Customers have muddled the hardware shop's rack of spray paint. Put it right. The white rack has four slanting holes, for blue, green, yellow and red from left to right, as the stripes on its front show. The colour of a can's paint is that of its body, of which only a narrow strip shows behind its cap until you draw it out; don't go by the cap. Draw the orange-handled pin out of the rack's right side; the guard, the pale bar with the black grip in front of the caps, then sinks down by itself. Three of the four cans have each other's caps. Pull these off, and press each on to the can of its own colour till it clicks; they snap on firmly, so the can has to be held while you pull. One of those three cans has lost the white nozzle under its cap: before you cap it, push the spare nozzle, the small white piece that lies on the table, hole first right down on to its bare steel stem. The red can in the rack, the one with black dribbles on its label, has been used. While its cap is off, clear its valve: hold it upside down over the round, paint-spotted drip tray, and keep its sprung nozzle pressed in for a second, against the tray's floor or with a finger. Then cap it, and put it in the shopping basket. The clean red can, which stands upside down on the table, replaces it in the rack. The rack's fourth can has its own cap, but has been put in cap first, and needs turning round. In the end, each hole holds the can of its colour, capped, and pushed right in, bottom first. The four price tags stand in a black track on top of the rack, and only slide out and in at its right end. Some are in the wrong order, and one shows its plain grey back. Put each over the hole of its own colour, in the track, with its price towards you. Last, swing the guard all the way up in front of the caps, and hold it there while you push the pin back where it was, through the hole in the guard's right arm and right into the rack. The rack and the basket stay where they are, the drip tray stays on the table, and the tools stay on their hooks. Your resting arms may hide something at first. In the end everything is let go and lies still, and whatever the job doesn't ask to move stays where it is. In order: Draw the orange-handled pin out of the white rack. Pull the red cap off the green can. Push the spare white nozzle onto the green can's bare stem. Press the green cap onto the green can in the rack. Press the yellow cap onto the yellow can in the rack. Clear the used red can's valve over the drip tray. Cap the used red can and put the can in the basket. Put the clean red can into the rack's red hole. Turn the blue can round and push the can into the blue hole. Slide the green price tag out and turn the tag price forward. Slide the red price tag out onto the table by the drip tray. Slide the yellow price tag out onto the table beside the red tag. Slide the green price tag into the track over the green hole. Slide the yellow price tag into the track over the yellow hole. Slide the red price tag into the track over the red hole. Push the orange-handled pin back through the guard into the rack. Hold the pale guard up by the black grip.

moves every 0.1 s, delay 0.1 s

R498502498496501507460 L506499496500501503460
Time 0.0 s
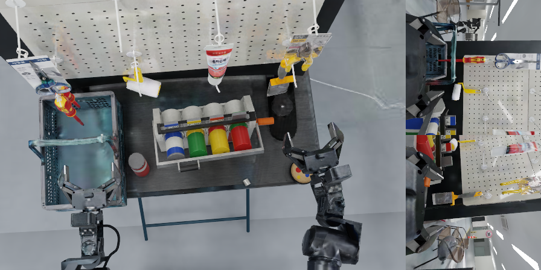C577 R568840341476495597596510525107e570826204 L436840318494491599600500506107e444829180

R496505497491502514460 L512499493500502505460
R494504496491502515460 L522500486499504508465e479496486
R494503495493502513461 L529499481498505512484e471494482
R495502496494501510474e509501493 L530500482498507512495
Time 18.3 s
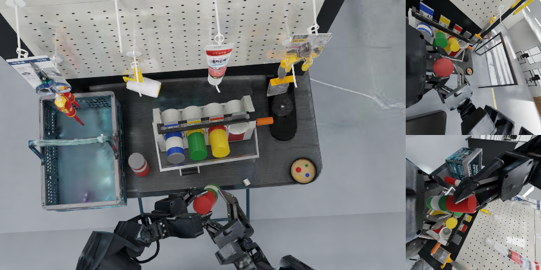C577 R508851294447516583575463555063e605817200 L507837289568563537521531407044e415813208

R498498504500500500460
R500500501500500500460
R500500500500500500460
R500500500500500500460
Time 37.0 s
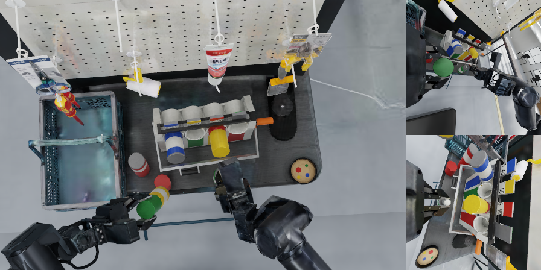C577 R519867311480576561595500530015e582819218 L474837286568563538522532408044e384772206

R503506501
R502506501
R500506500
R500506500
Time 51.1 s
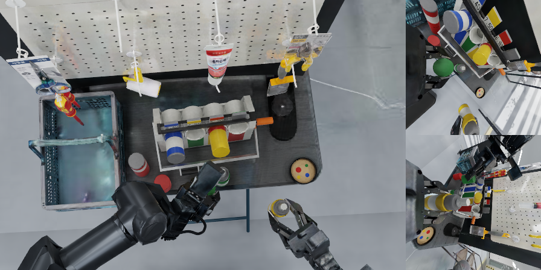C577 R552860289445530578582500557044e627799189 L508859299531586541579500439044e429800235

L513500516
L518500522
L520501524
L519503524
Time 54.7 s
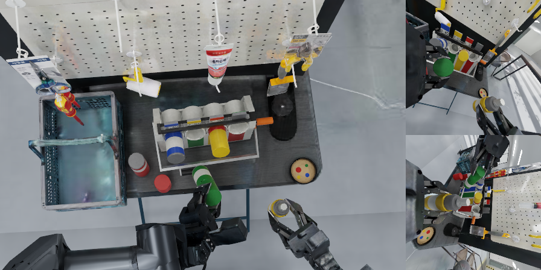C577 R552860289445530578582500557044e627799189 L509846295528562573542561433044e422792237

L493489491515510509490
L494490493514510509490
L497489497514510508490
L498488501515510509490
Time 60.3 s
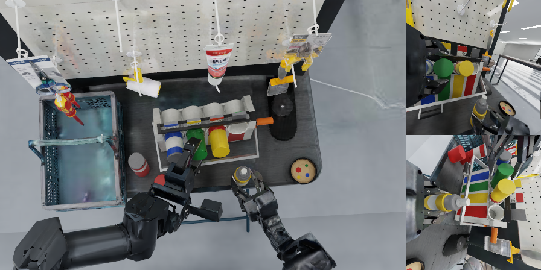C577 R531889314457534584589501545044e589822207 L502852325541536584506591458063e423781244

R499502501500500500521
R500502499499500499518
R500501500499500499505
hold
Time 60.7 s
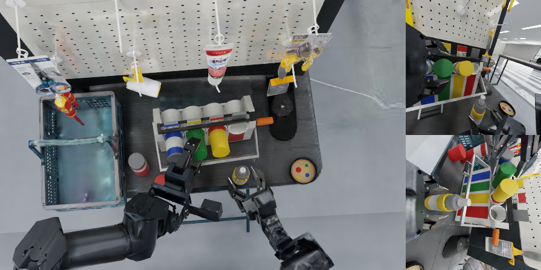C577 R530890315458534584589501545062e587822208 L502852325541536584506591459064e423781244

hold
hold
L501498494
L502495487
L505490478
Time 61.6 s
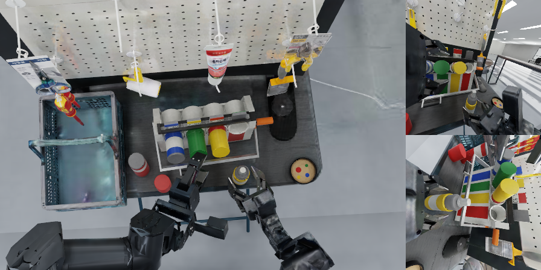C577 R530890315458535584589500545063e588822207 L506848315541536584506591459064e422780244

R504499492 L530498496
R509496483 L524500498
R513491473 L520502502
R517488468 L514501501
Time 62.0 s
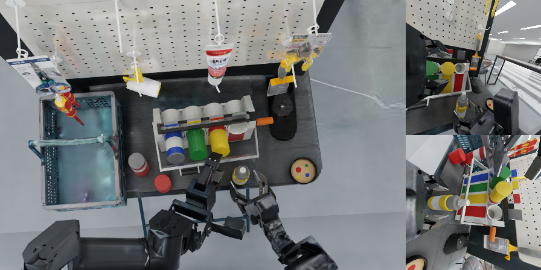C577 R532887312458534584589501545063e592821205 L515846315541535584506591459064e428783245

R517486468e530492471 L504502500
R514487475e523493476 L499502500
R512489479
R510489482
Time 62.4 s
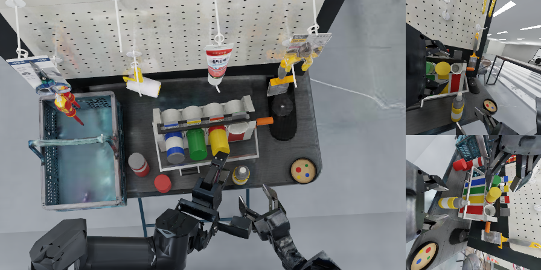C577 R537881300458534584589501545063e604818195 L519846315541535584506591459064e431784246

R509489486
R507491488
R506493490
R505494492
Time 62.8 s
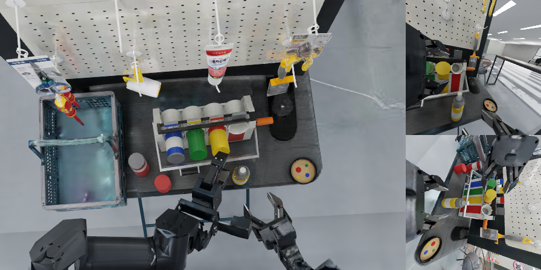C577 R540876295458534584589501545063e610815191 L519847315541535584506591459064e431784246

R503498496
R503498497
R503496496
R504495495
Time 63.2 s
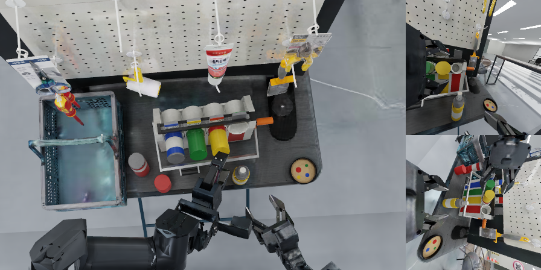C577 R541874293458535584589501545063e612813189 L519847315541536584506591459064e431784246

R504496494
R504497496
R502499498
hold
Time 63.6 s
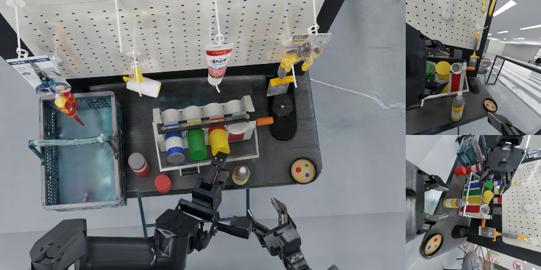C577 R542873291458535584589501545063e614812188 L519847315541536584506591459064e431784246

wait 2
L499501503
L499503505
L498506512
L497509517
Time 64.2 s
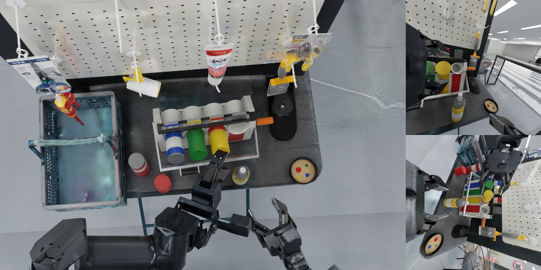C577 R542873291458535584589500545063e614812188 L518847317541536584507591458064e431784246

L495511520500499500500
L496511521
L497509517
L497506513
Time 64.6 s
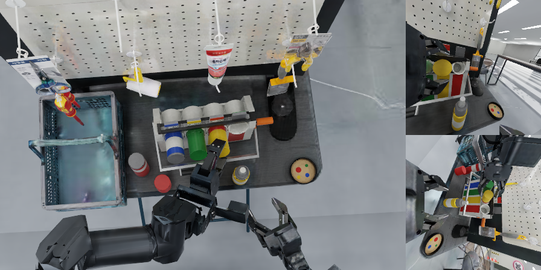C577 R542873291458535584589500545063e614812188 L517851325540536584507590458064e434785246

L498504506500500501460
L500502502501500501460
L501501500501500500460
L500500500500500500460
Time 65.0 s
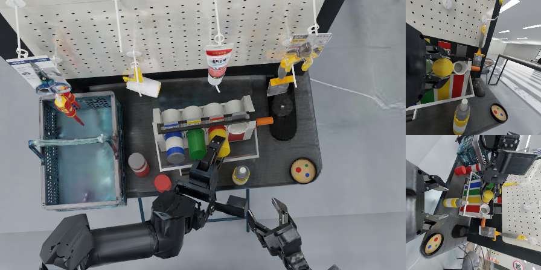C577 R542873291458535584589500545063e614812188 L516853327540536584507591458044e435786246

L500500500500500500460
L500500500500500500460
R499494499496500507500
R497487498491499513500
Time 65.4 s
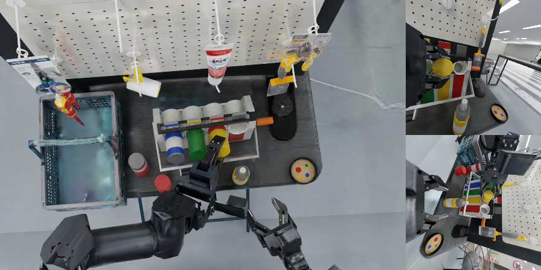C577 R542873291457535583589503545063e614811188 L516853327540536585507591458044e435786246

R498484498489499514500
R498483498489499514500
R497484497489499514500 L501497494
R498484498489499513500 L501494489e493503496
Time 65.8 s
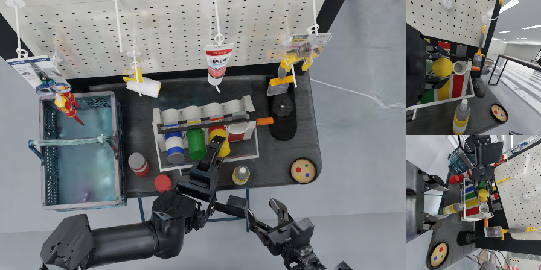C577 R540867290448538577585529543063e618809188 L516853327540536585507591458044e435786246

R498485498490499513500 L504489478e489503495
R499485499492499512500 L505486470
R499490499494499508500 L506488474
R499490499494499508500 L506487474
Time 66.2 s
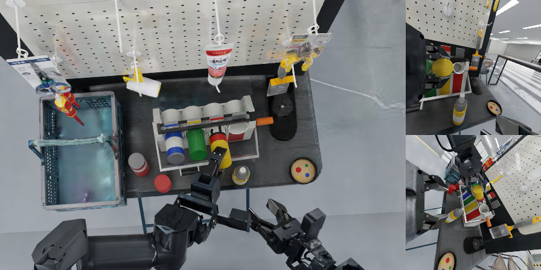C577 R539861289441538571578549539063e621806189 L517849320539536585507591459044e432786245

R498488498492499510500 L506485470
R499488500493499509500 L507485471
R499488500494499509500 L507484471
R498487500493499510500 L505482470
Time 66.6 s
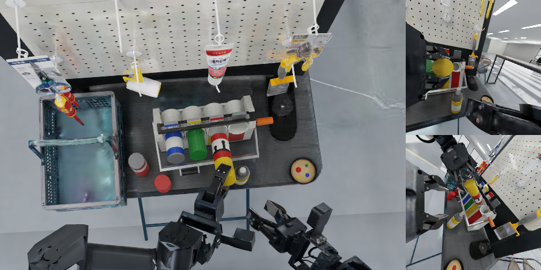C577 R538857288434537565569564533063e622804189 L519844307539537584506590458044e429787244

R499489500493499509500 L506484472
R499487500492499510500 L502486475501505498490
R498484499490499513500 L498486475502508496490
R498483500490499514500 L489491482503512495490e466486491
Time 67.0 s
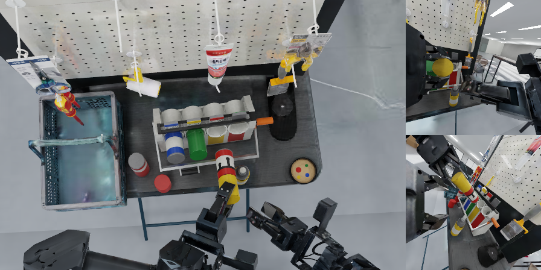C577 R536852287427534560557578524063e624802190 L521839295544535583506590458044e426786242

R499484500489499514500 L485495488503515494490e459480488
R498485501489500514500 L478500493503515495490
R497486502490500513500e497504502 L479499493504516495490
R493490502489499514500 L478500495504515495490
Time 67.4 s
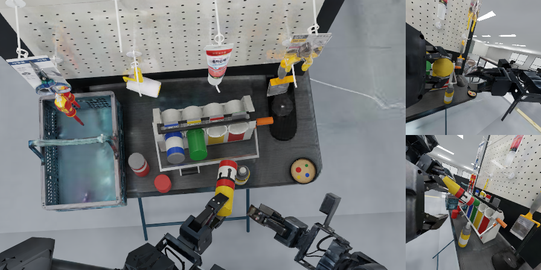C577 R535846286421528554541590512063e625801192 L518837289562528573506591459044e413780238

R490491503489499515500 L477500495504515495490
R487494504489500514500 L478500495504515494490
R485495504489500514500 L478500495503515494490
R485497503490499514500 L480501496503514495490
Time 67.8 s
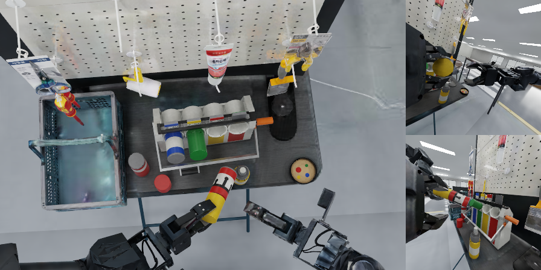C577 R530843287415519548519598495063e621805194 L510837284582517554506592462044e402774232

R488497503492499512500 L482500498503512496490
R490497503493500509500 L486500498503509497490
R494498503496500505500 L491499501502504498490
R495499502497500504500 L494499500501504498490
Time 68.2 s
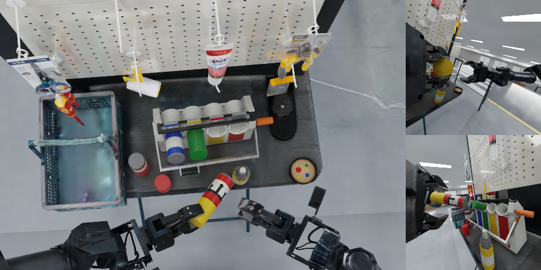C577 R526841287412511546504599484063e617808197 L505837282591511541505593464044e400772231

R495499502496500505500 L494498498501506498490
R493499501496500506500 L493499498502506498490
R494499501496500506500 L493498498502506497490
R494499501495499506500 L494499498501507497490
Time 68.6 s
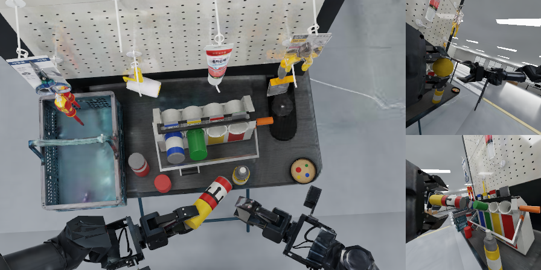C577 R524841287411508545497598479063e615810198 L502837281594507533505594465044e401772232

R496499501497500504500 L496500499501504499490
R498500502 Le499503498
Le498503497
L500498500
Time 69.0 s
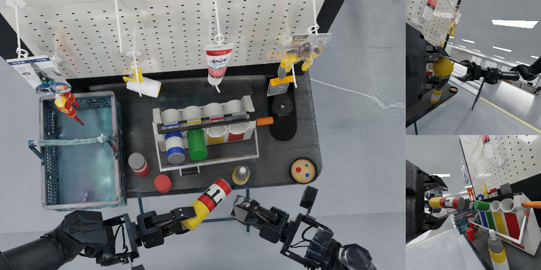C577 R522841288411505545493597475063e613811199 L501837280596506529505594466044e402773232

L500498500
L500498500
L500498500
L500498500
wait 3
R497500502
R494500503
R487500506499500500500
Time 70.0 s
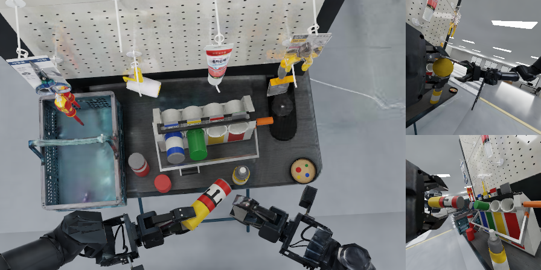C577 R522841288411505545493597475063e613811199 L501837280596505529505594466044e401773232

R482501510498501500500
R478500512
R477499512499501501500
R481499510
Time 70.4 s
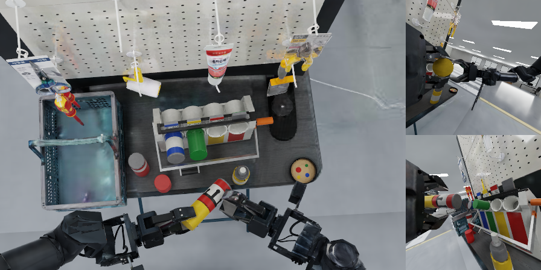C577 R515842292411506546493596473063e608814202 L501837280596505529505594466044e401773232

R485499507
R493500504500500500460
R497499501500500500460
R500500500500500500460
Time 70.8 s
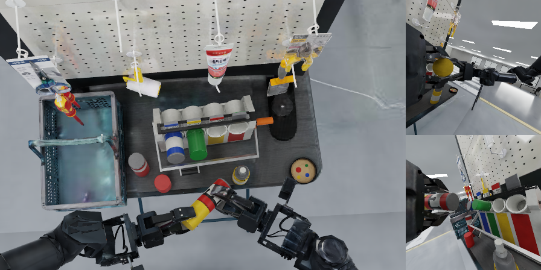C577 R510841294412506546492596473048e604816204 L501837280596505529505594466044e401773232

R500501500500500499460
R500501500500500499460
R500501499500500500460
L497499497
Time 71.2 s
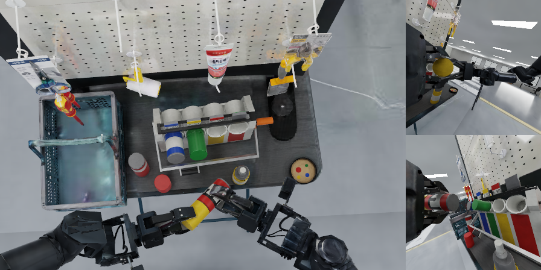C577 R510841295412506546492596473044e604816204 L501837280596505529505594466044e401773232

L494498494
R501502500 L491498491
R503503502 L491498491
R505504504 L488497488
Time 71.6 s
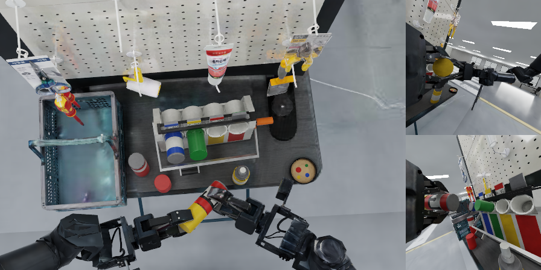C577 R508840293411504545491596473044e604816204 L499836278596505529505594466044e399772230

R508505507500503498490 L486496485
R511506510500504497490 L485497485
R509505506 L487497486
R500498498 L490499490
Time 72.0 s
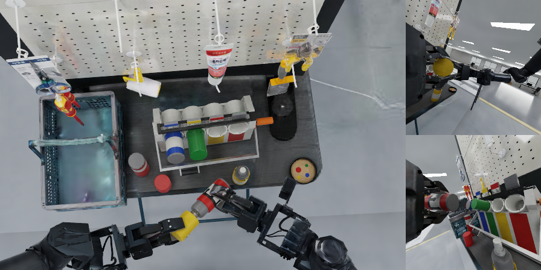C577 R510842295412507547493596473044e604816204 L494833273596504529506594466044e395770225

R499497499 L491501491
R499497499 L493502493
R499496499 L494502494
R499496499 L495502494
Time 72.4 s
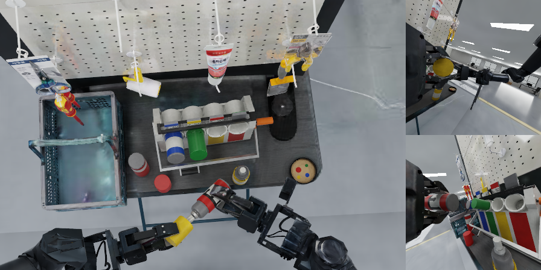C577 R510843295412507547493596473044e604816204 L491832271596504529506594466044e392769222

R499496499 L494502493
R499496499 L494502493
R499497499 L495503495
R499498500 L498504497
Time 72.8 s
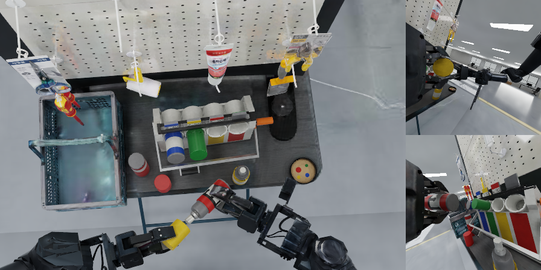C577 R510842294412507547493596473044e604816204 L489832269596504529506594466044e390769220

L499504498
L499504498
L499504498
L499504498
L499503499
hold
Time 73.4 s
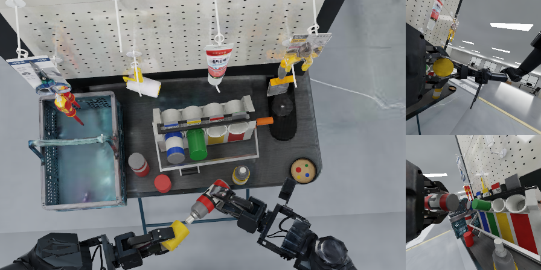C577 R510842294412506547493596473044e604816204 L489832268596505529506594466044e390768220

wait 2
R506500499501500498490
R513500497502501496490
R526501495505502491490 L505503505494496500490
R534502492506503487490 L511506510489491500490
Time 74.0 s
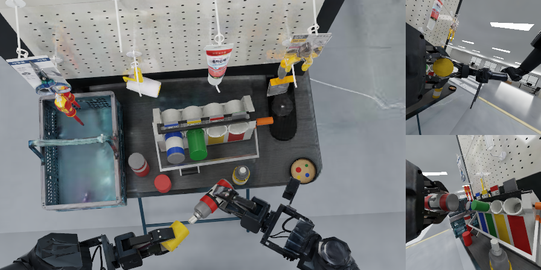C577 R513841294413508548496597476044e607815202 L489833269595506530506593464044e390769220

R528503493504503490490 L512504506491494500490
R528504493505502489490 L514504506490493500490
R533505493508503485490 L515505513487489500490
R524502496505503490490 L512502505492495499490
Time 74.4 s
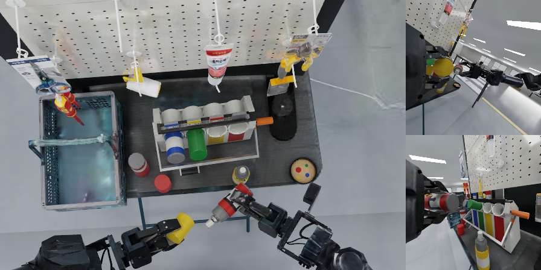C577 R525842292417518553512598485044e615810197 L493836273590513541511586451044e391770221

R518505495504502490490 L513502506492495499490
R521506497507503485490 L515505512488490500490
R527505500509505483490 L520504511486489500490
R525505498508504484490 L520505511485489500490
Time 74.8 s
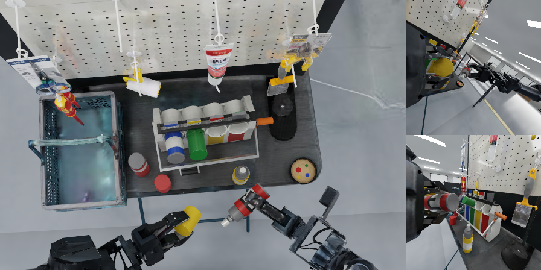C577 R534843293424527559529595494044e621805192 L498838278584520550518577439044e393771223

R524507497508504483490 L520504511486489500490
R524506499509504483490e508491487 L520504511486490500490e511508510
R523505498508504484490 L520504511486490500490e513509511
R524506499508504484490 L519504512486489499490
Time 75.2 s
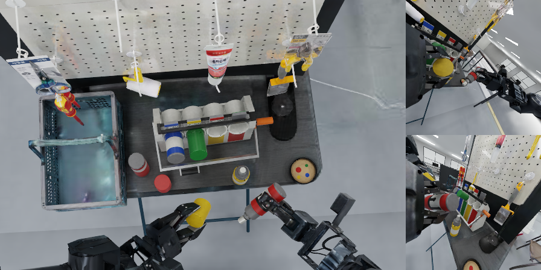C577 R544845293436536568552586504044e625800188 L504842283574534558528563428044e398773228

R523506498508504483490 L521503512486489499490
R524505499508504483490 L520504513486489500490
R523505499508504484490 L521503513487489500490
R524505499508504484490 L519503515487489500490
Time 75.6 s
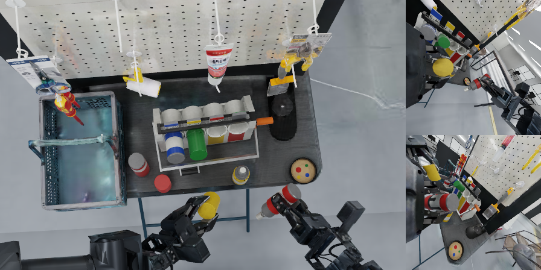C577 R553847294448540575569572510044e628797185 L509845288565546561540548422044e404776233

R522505499508504484490 L519504514486489500490
R523506499509504484490 L517504514486488500490
R520509500508504484490 L515505512487489500490
R520513501508504484490 L512507511487489500490
